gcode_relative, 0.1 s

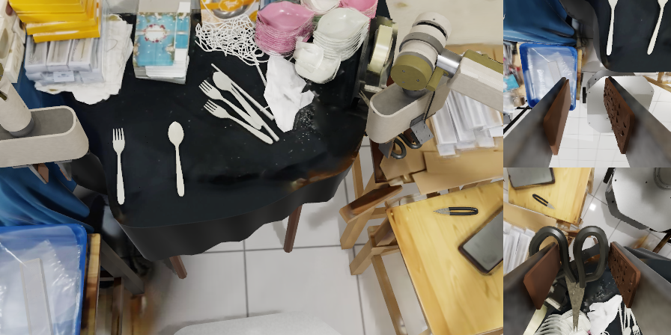R 496 -305 166, -8 -5 -100, -42 91 -1, 48. L 490 290 218, 0 1 -100, 0 -100 -1, 31. Camera 59 17 1119, 40 -5 -91, -13 -99 0

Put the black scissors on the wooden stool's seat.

T1 G91 G1 X-1.5 Y-2.1 Z1.9 A0.2 B-0.3 C-0.5 S4.8
T2 G91 G1 X0.0 Y0.0 Z0.0 A0.0 B0.0 C0.0 S30.1
